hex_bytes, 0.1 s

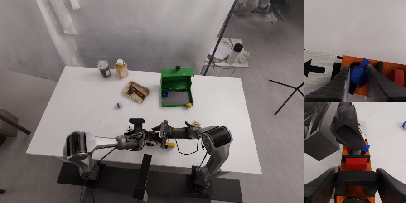R 12 959 351, -88 46 14, 16 0 99, 52. L -64 956 362, 0 84 54, 100 0 -1, 19. Camera 1059, 0 86 51, 100 -1 0

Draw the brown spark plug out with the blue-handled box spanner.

800800800800800800E4081A7FF7D77FD807803FFF
